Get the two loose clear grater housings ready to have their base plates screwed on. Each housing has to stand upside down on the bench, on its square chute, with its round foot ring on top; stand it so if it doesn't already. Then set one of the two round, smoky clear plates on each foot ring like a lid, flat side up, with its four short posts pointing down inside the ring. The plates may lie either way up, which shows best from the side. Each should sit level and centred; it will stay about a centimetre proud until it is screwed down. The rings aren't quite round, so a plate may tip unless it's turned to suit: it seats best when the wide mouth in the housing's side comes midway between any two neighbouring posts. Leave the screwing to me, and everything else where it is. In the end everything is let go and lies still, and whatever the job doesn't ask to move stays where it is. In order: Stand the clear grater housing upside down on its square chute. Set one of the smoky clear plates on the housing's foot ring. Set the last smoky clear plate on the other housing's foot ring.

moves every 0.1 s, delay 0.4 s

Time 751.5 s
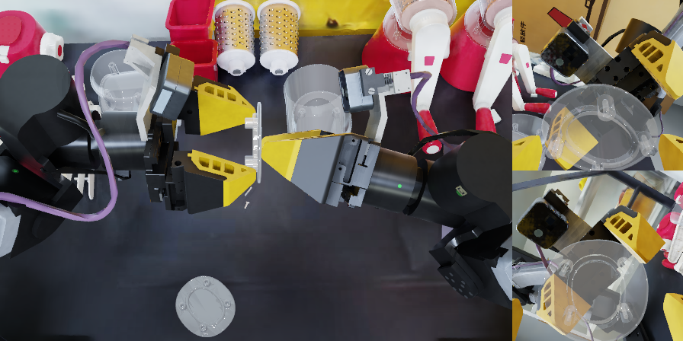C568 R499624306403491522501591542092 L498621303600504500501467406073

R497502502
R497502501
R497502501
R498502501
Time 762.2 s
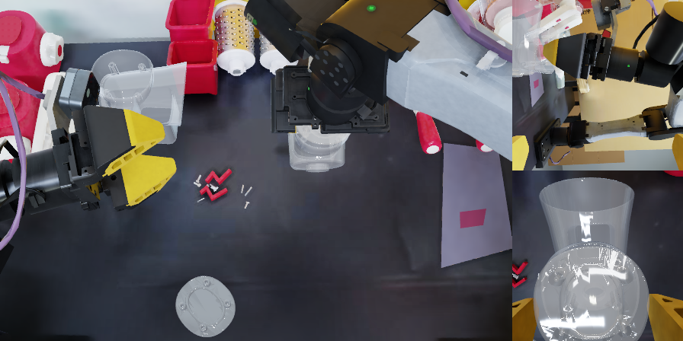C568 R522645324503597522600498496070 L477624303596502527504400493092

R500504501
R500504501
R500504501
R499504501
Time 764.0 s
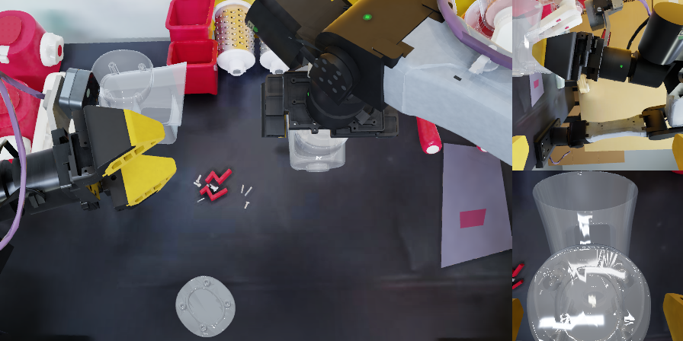C568 R523648324503597522600498496092 L477624303596502527504400493092

R499482499
R497475492
R494471484
R493480468
R489486455
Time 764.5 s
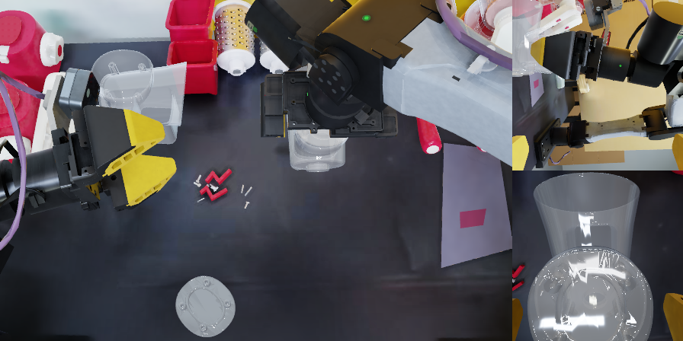C568 R522647324502597523600499496092 L477624303596502527504400493092

R492488457
R496491457
R499494457501504499500
R497497454501503499500
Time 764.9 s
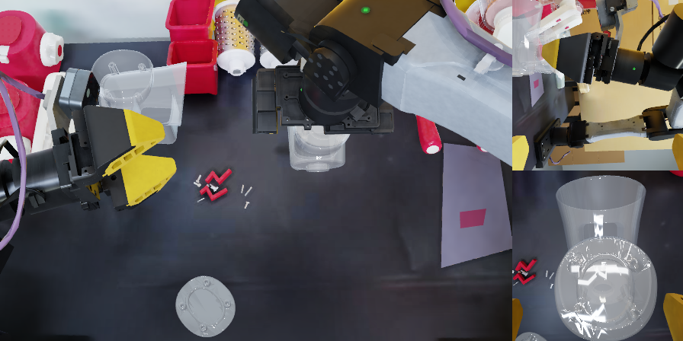C568 R519643321501597523600500497092 L477624303596502527504400493092

R500495466502503499500
R500496469503504499500
R498496468503505499500
R494499461503504499500
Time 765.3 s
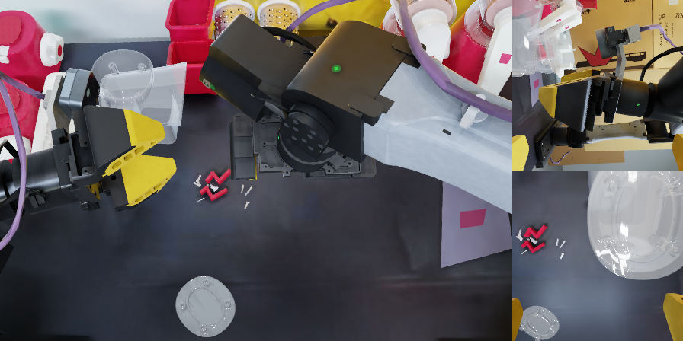C568 R513644308500598521600500500092 L477624303596502527504400493092

R488501460503503499500
R487504464504504499500
R485507469504505499500
R481513473504505498500
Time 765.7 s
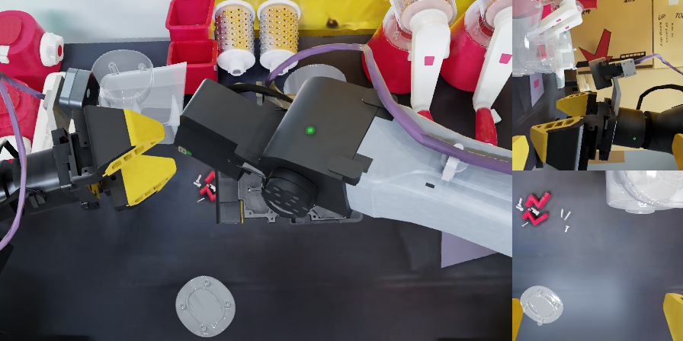C568 R510646297500598519600500500092 L477624303596502527504400493092

R476517476503505498500
R471516478504504499500
R477505487505504502500
R475505488505503503500
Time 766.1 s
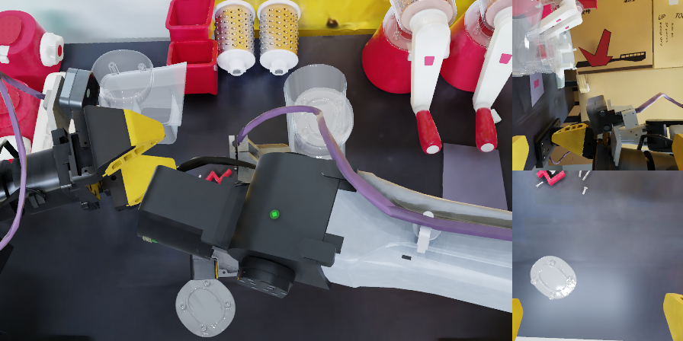C568 R504648284499598519600501501092 L477624303596502527504400493092

R474508488505503502500
R474510488504503501500
R478516489504502501500
R485515494504502501500
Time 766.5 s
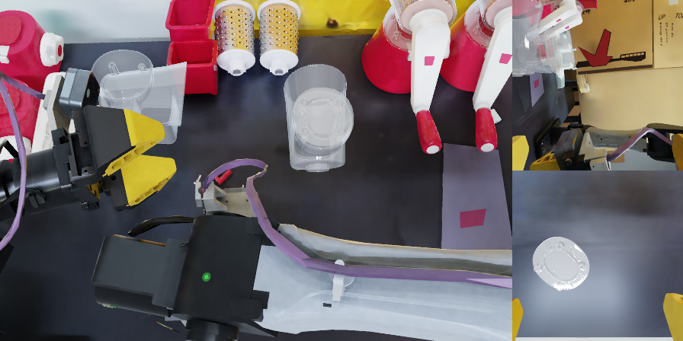C568 R497656277502598518600497500092 L477624303596502527504400493092

R487512497504502502500
R492513500504502501500
R495512501504501501500
R499512502504501500500
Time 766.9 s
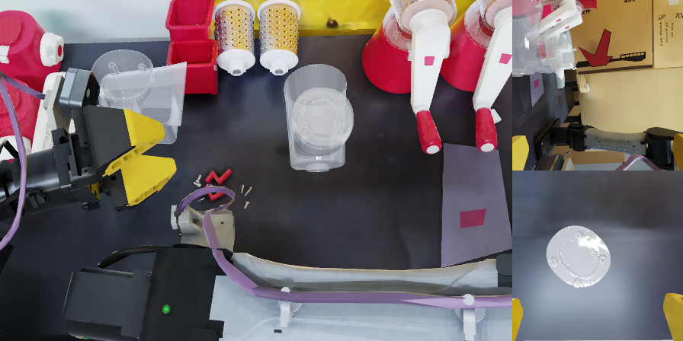C568 R490661273502598518600498500092 L477624303596502527504400493092

R502513502504501499500
R503512502504501498500
R503511502504501498500
R503511503504501498500
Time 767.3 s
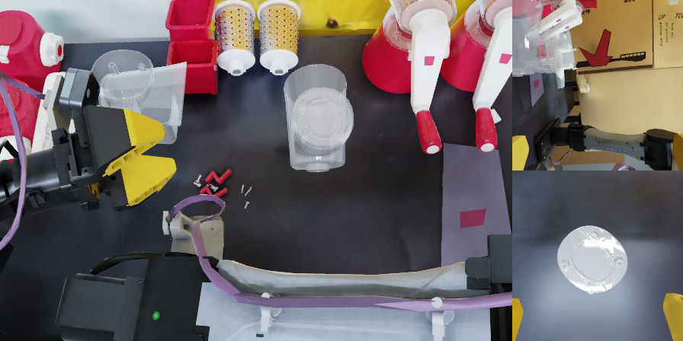C568 R487665272500598519600501499092 L477624303596502527504400493092

R504511504504501498500
R504509503504501497500
R505506503504501497500
R504504503504501497500
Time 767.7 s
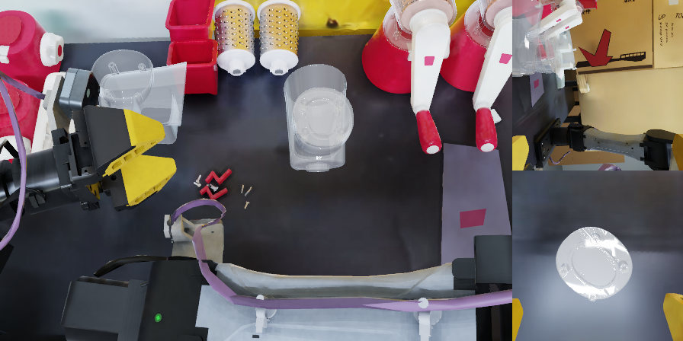C568 R486668272499598519600501499092 L477624303596502527504400493092

R505502503504501498500
R505502503504501498500
R505502503504501497500
R505501502503501498500
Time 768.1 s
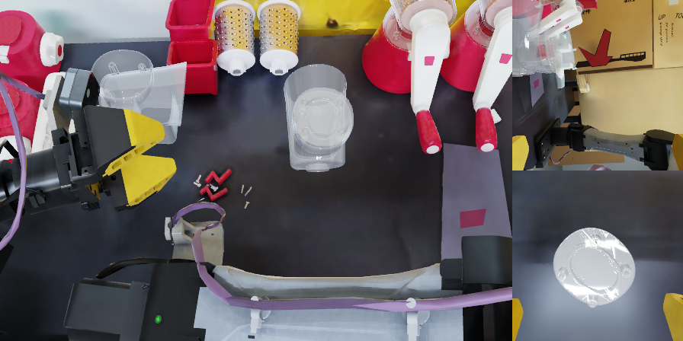C568 R486670273499598519600501499092 L477624303596502527504400493092

R504501501
R503500500
R503500499
R502500498
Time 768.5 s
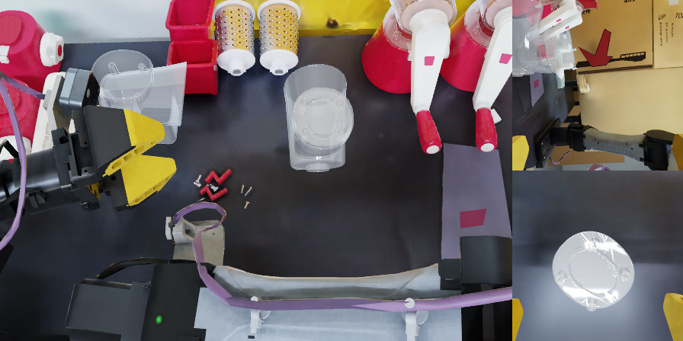C568 R487671273499598521600501499092 L477624303596502527504400493092

R502500498
R502500498
R502500499
R502500499
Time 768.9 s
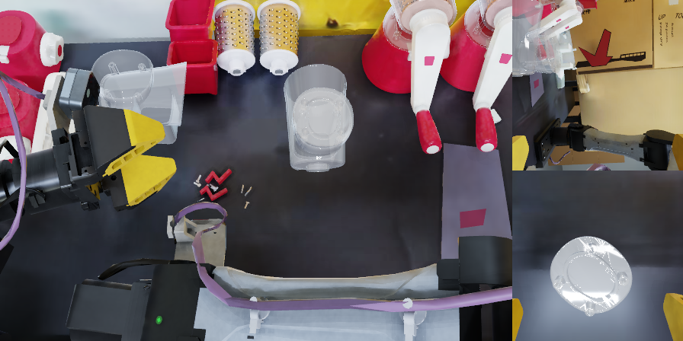C568 R487671274500597522600500498092 L477624303596502527504400493092

R502500499
R502500499
hold
hold
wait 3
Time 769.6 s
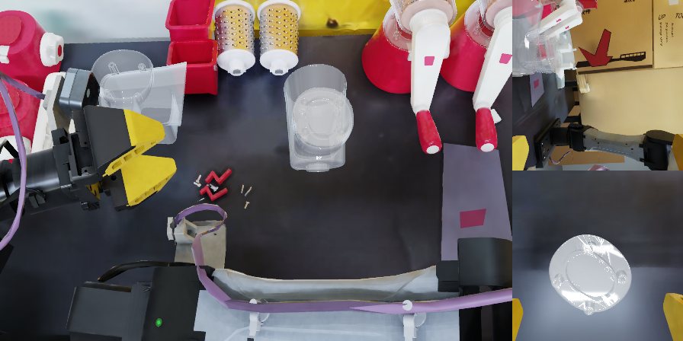C568 R487671274500597522600500498092 L477624303596502527504400493092

hold
R499504500
R498508500500499500500
R496514501500498500500
R494517502
R492518502500497502500
R490512502500497503500
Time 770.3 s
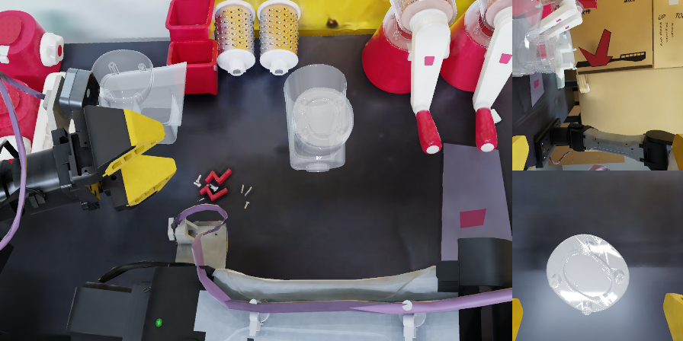C568 R488671273501598522600499498092 L477624303596502527504400493092

R489510503500497504500
R488509503500498504500
R489511504500498503500
R490511504500498503500
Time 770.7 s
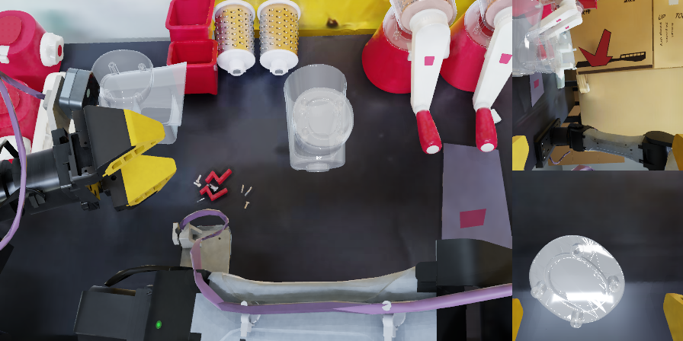C568 R489675273504597522600496498092 L477624303596502527504400493092

R491510504500498503500
R491509504500498504500
R491507504500499504500
R491506504500499503500
